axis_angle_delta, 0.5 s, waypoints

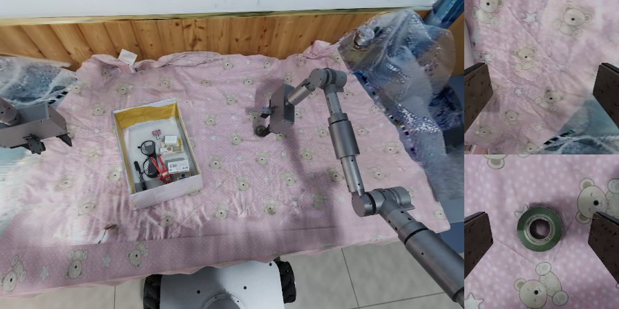R 633 -184 58, 6 34 -94, 98 -18 0, 73. L 506 473 197, 8 4 -100, -27 96 1, 75. Camera 153 27 872, 40 -9 -91, -7 -100 6

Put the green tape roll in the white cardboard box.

right position: 0.0 0.0 -3.4; rotation: -0.66 0.69 -0.31 0.5; gripper: 7.3
left position: 0.0 0.0 0.0; gripper: 7.4
